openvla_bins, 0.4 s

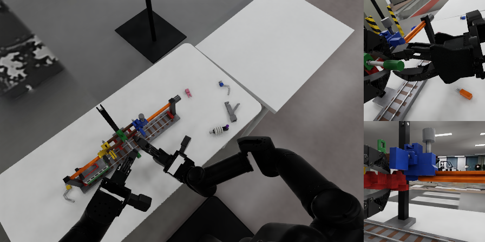R -200 80 969, -83 -51 24, 2 39 92, 27. L -193 130 894, 16 -49 86, -52 70 49, 17. Camera 1053, 0 -39 -92

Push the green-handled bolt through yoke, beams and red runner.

127 129 125 128 128 128 0 128 128 128 128 128 128 0
